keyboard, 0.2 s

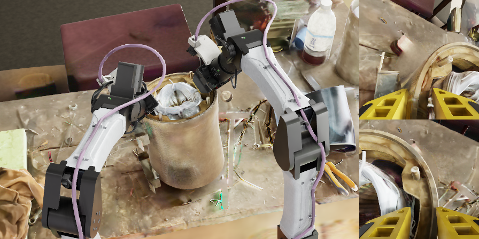R 61 1004 1032, -38 84 39, 73 2 68, 24. L -96 1025 972, 15 68 71, 78 -52 34, 26. Camera 1261, 0 74 67, 100 0 0

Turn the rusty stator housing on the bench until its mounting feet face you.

R> a2 w2 q2 x24 L> d1 s3 q2 x26
